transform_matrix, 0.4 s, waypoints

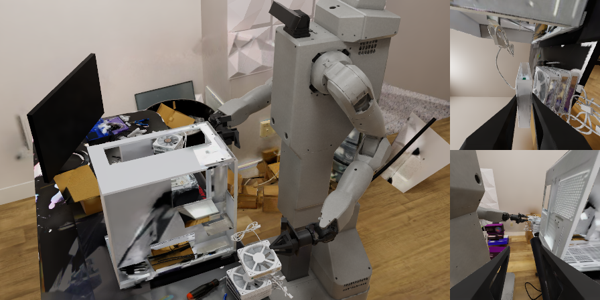R 290 -120 253, 0 100 0, 100 0 0, 54. L 322 373 137, 100 0 -9, -9 -10 -99, 25. Camera 883 1440 1378, -28 -78 -56, -94 34 0
right matrix: 0.000 1.000 0.002 0.290 0.004 -0.002 1.000 -0.120 1.000 0.000 -0.004 0.253; gripper: 0.054
left matrix: 0.007 -0.089 0.996 0.322 -0.995 -0.100 -0.002 0.373 0.099 -0.991 -0.089 0.137; gripper: 0.025

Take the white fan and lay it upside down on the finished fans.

right matrix: -0.001 1.000 0.005 0.290 0.004 -0.005 1.000 -0.120 1.000 0.001 -0.004 0.253; gripper: 0.055
left matrix: 0.091 -0.013 0.996 0.344 -0.996 -0.007 0.091 0.379 0.006 -1.000 -0.013 0.121; gripper: 0.000
